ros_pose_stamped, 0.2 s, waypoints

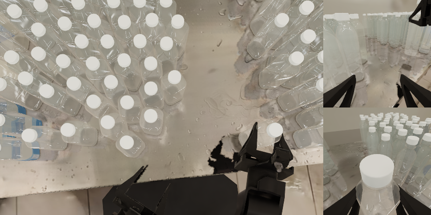R 307 -207 184, 90 -33 -28, -34 -94 0, 47. L 228 44 113, 78 -62 -9, -62 -78 0, 71. Camera 267 23 872, 16 -2 -99, -10 -99 0
right_pose: {position: {x: 0.3069, y: -0.2069, z: 0.1839}, orientation: {x: 0.788, y: -0.140, z: 0.591, w: 0.104}}
right_gripper: {position: 0.0473}
left_pose: {position: {x: 0.2275, y: 0.0436, z: 0.1130}, orientation: {x: 0.697, y: -0.245, z: 0.637, w: 0.221}}
left_gripper: {position: 0.0706}

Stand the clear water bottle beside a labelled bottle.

right_pose: {position: {x: 0.2931, y: -0.1647, z: 0.1933}, orientation: {x: 0.792, y: -0.019, z: 0.610, w: 0.014}}
right_gripper: {position: 0.0363}
left_pose: {position: {x: 0.2288, y: 0.0151, z: 0.1197}, orientation: {x: 0.681, y: -0.276, z: 0.628, w: 0.254}}
left_gripper: {position: 0.0721}
